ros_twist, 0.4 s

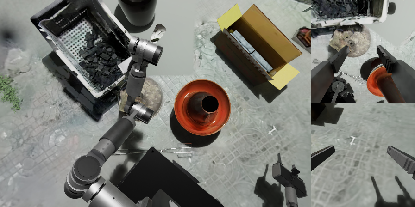R 646 -388 195, 72 1 -69, 0 -100 -1, 92. L 501 521 392, 5 4 -100, 96 -29 3, 51. Base. Camera 338 304 1238, 9 7 -99, 63 -77 0

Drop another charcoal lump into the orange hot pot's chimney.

right_twist: {linear: {x: 0.000, y: 0.000, z: 0.000}, angular: {x: 0.00, y: 0.00, z: 0.00}}
right_gripper: {position: 0.092}
left_twist: {linear: {x: -0.060, y: 0.266, z: -0.028}, angular: {x: -0.07, y: -0.02, z: 0.43}}
left_gripper: {position: 0.051}
cmd_vel: {linear: {x: 0.000, y: 0.000}, angular: {z: 0.000}}
